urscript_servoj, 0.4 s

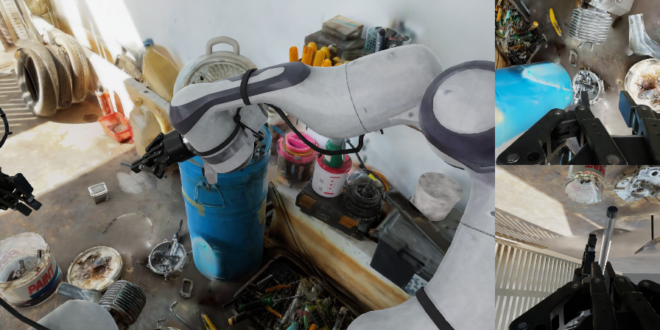R joints -31 40 75 -123 36 169 -101, 500 233 594, 7 83 -56, -99 0 -13, 7. L joints 57 35 -21 -96 -12 104 43, 490 533 459, -9 -56 -82, 0 82 -57, 36. Camera -110 5 1150, 74 -4 -67, -3 -100 2
servoj([-0.5411, 0.7011, 1.3131, -2.1431, 0.6215, 2.9500, -1.7614]) # right
rq_move(236) # right
servoj([0.9957, 0.6129, -0.3703, -1.6773, -0.2041, 1.8144, 0.7513]) # left
rq_move(150) # left

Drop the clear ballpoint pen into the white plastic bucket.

servoj([-0.4462, 0.8157, 1.2822, -2.0652, 0.6009, 2.9956, -1.8028]) # right
rq_move(255) # right
servoj([1.0970, 0.5460, -0.4583, -1.7547, -0.4423, 1.7036, 0.8665]) # left
rq_move(151) # left
